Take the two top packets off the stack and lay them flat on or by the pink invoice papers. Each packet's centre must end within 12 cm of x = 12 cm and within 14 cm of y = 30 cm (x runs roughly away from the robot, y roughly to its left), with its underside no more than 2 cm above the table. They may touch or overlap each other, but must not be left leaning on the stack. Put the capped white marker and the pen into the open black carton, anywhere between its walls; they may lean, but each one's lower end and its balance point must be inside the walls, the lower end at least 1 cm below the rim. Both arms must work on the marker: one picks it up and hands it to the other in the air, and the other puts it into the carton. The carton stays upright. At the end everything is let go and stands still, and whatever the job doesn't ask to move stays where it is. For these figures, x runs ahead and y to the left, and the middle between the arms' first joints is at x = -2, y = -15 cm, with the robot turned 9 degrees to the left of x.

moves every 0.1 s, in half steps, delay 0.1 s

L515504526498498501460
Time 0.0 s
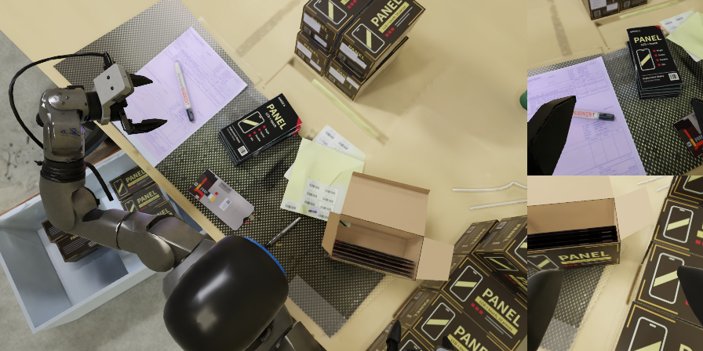C579 R569681220526560575594504465082e530671165 L452678322578555530537498407082e417673270

L531506551496496501460
L549520588491484502473
L559534611487472500492
L552552606484458499500
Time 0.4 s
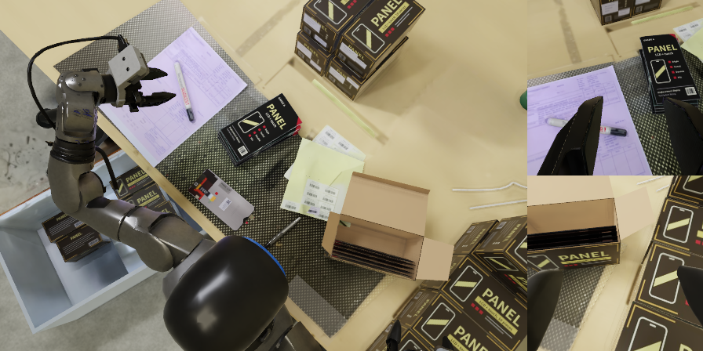C579 R569681220526560575594504465082e530671165 L459679333575556533542498409042e421671278

L538566589483448498500
L520570560483444498500
L513566538486446498500e510520510
L504560519489450498500e502534499
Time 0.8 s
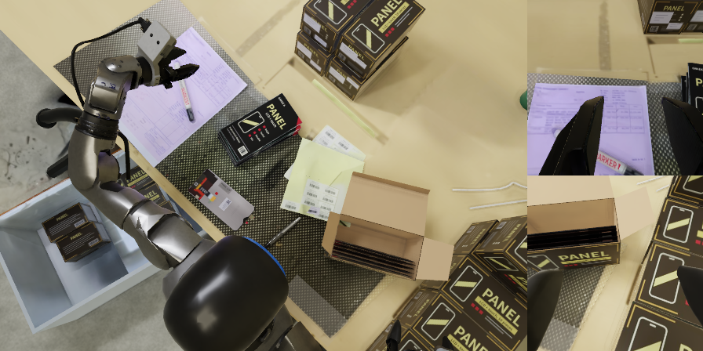C579 R569681220526560575594504465082e530671165 L465687348566557549565491424041e427670286

L504552509492454496500
L501544502495454494500
L498542497496454495500
L493540490498452497500
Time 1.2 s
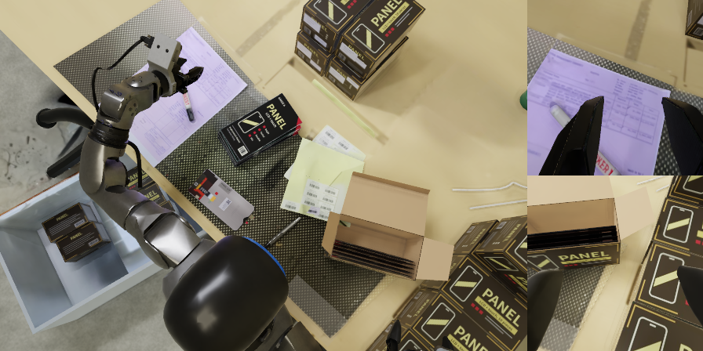C579 R569681220526560575594504465082e530671165 L464700351545560566587485454041e428680285

L492538489499452498500
L486542481500446497500
L482546479501438494500
L478544474502436496500
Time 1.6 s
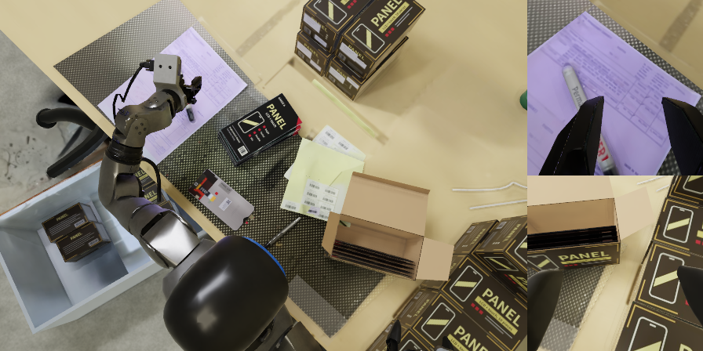C579 R569681220526560575594504465082e530671165 L461709349525561575597483482041e430692281

L477540473502438496500
L479528476504452499500
L484518482506464501500
L494502495506482501500
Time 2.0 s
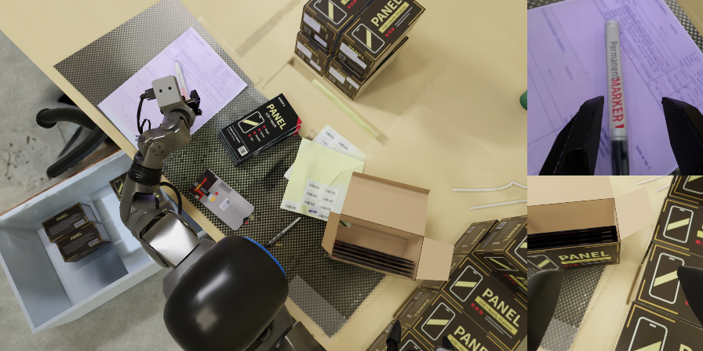C579 R569681220526560575594504465082e530671165 L455719343496563577595479523041e436704273

L503496500506494501500
L507490502
L508492501
L508492501
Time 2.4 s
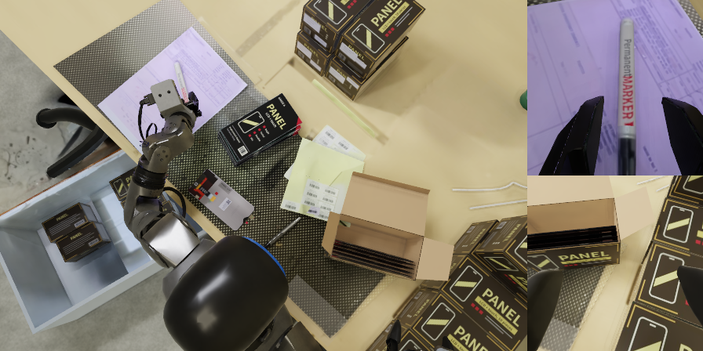C579 R569681220526560575594504465082e530671165 L454720342490562577594479529041e438706272

L508492501
L508494501
L508492501
L508494501
L508494501
L508492501
L508494501
L508494501
L508492501
L508492501
L508494501
L508494501
L508494501
L508492501
L508494501
L507494502
L507494502
L507494502
L507494502
L507494502
L508498504
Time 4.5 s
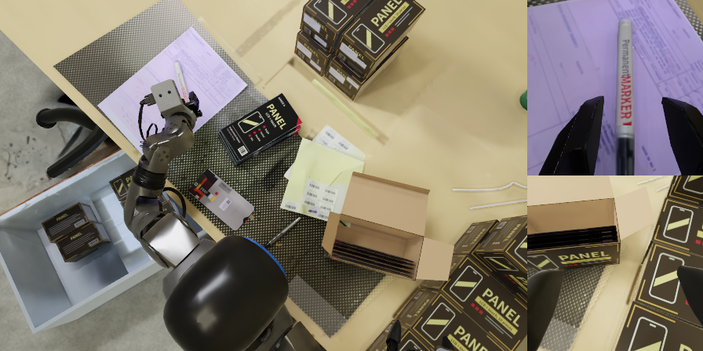C579 R569681220526560575594504465082e530671165 L454720342490562578594479528041e438706272

L508502507
L506504508
L504508509
L504508509
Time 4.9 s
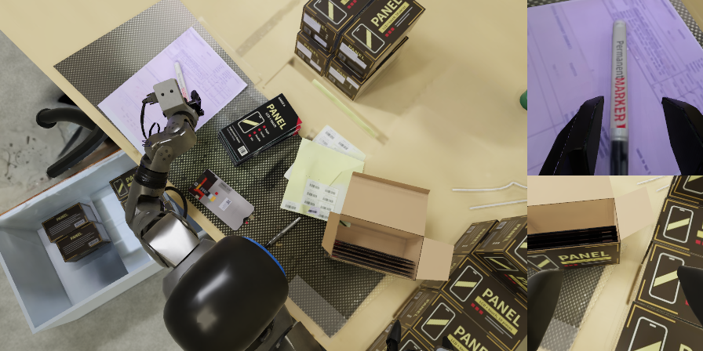C579 R569681220526560575594504465082e530671165 L455720343491561579594479527041e438706272

L505508506503502500500
L502508503
L501510502
L500512500
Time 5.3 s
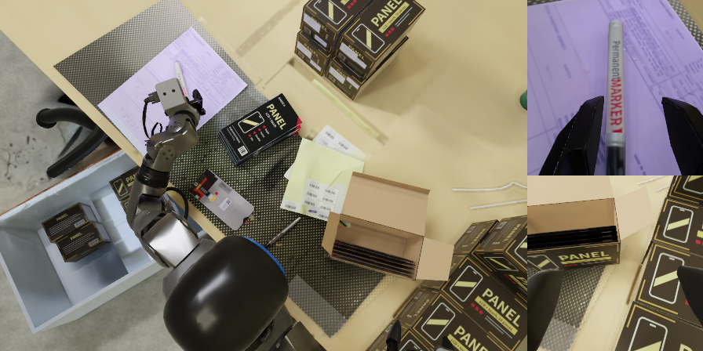C579 R569681220526560575594504465082e530671165 L456721344492560579594479526041e439706272

L500512500
L500514500
L500512500
L500514500
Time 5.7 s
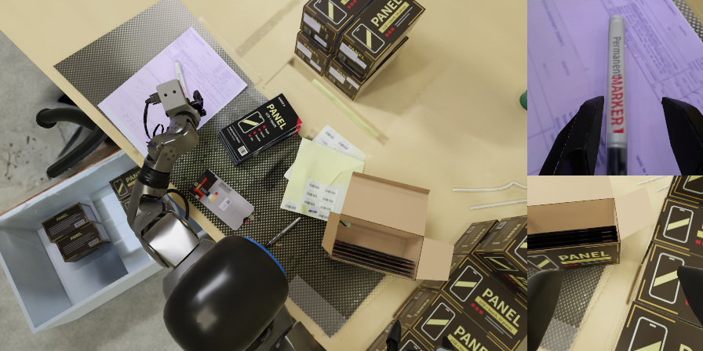C579 R569681220526560575594504465082e530671165 L456723344492560580594479526041e439707272

L500512500
L499512498
L500512497
L500514497
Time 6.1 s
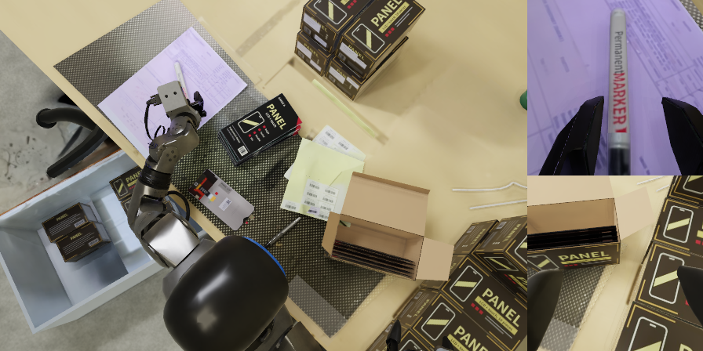C579 R569681220526560575594504465082e530671165 L456725344492560580594479526041e439707271

L500510500
L500510500
L500512500
L500510500
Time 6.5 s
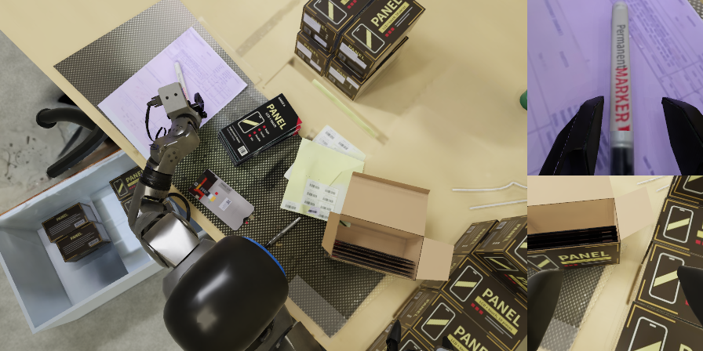C579 R569681220526560575594504465082e530671165 L456727344492560579594479526041e440708271

L499510498
L500514497
L500514497
L500500500500500500500
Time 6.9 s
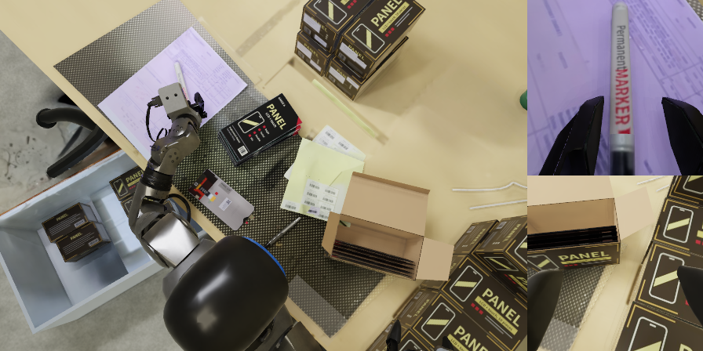C579 R569681220526560575594504465082e530671165 L456727345491559581594478526041e440708270

L500500500
hold
hold
L502502499
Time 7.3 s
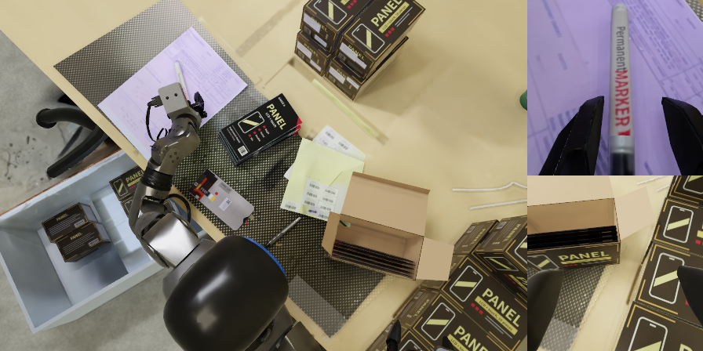C579 R569681220526560575594504465082e530671165 L456727345491559581594478526041e440708270

L503504498
L503504498500500500460
L503504498499500498460
L502502499500500500475
L502502499500500500487
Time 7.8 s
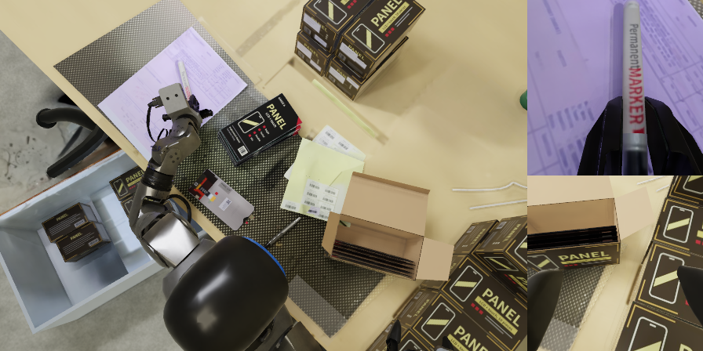C579 R569681220526560575594504465082e530671165 L456727345492559580594478526014e440708270

L502502499500500500487
L502502499500500500487
hold
hold
hold
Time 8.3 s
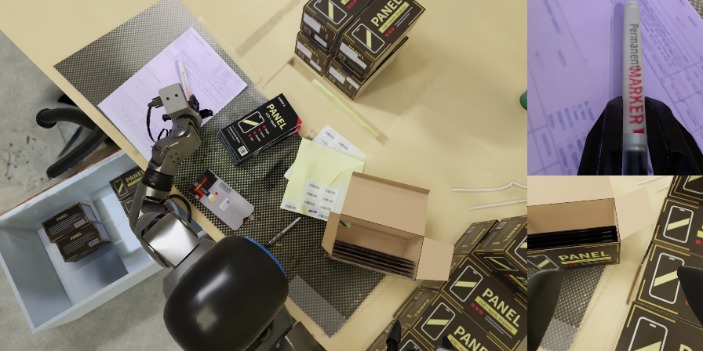C579 R569681220526560575594504465082e530671165 L456727345491559580594478526014e440708270

hold
L502474499
L502446499
L526420491514516502490
Re488488494 L551412481529530505490
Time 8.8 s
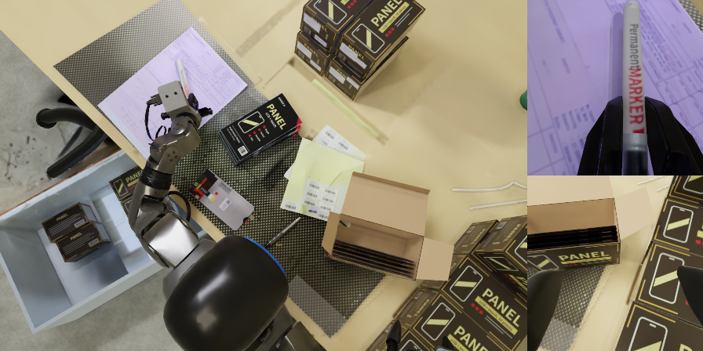C579 R569681220526560575594504465082e530671165 L457722344491558581595479525014e439707271

Re485484494 L571428468542540509490
L585440466548546511490
R502492503 L584448462552546513490
R501496502 L587448459554548512490
